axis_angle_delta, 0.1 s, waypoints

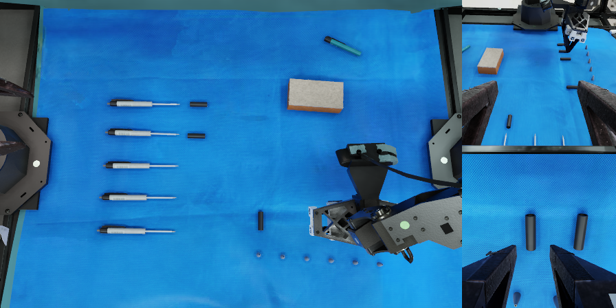R -105 -186 50, 17 0 -98, 4 -100 0, 27. L -5 286 289, -2 -100 -6, -100 1 4, 63. Camera -167 20 769, 24 -1 -97, 0 -100 1

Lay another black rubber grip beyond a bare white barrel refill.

right position: 0.0 0.1 -2.7; rotation: 0.31 0.52 0.80 0.1; gripper: 2.8
left position: 0.1 0.0 0.0; rotation: 0.40 -0.90 -0.19 0.2
